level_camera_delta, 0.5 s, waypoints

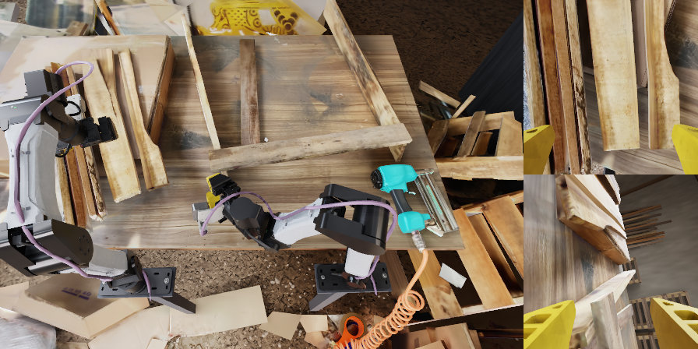R -148 734 382, -68 13 72, 13 -94 30, 59. L -451 619 461, -15 90 42, 94 0 35, 94. Camera 903, -1 87 50, 100 1 0

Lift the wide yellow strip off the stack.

R405515473521486496501 L500500500500500500501
